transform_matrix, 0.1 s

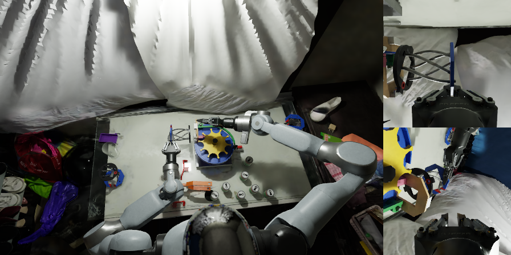R 541 -28 279, 31 90 -31, -28 40 87, 18. L 537 117 186, 100 -2 -4, 2 100 0, 6. Camera 14 46 1230, 46 -3 -89, -8 -100 0
right matrix: -0.907 -0.283 0.312 0.541 0.183 0.402 0.897 -0.028 -0.379 0.871 -0.313 0.279; gripper: 0.018
left matrix: -0.045 0.019 0.999 0.537 0.003 1.000 -0.019 0.117 -0.999 0.002 -0.045 0.186; gripper: 0.006

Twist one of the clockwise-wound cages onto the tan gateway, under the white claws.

right matrix: -0.907 -0.296 0.299 0.542 0.175 0.381 0.908 -0.026 -0.383 0.876 -0.294 0.281
left matrix: -0.021 0.010 1.000 0.542 0.002 1.000 -0.010 0.113 -1.000 0.002 -0.021 0.188; gripper: 0.000
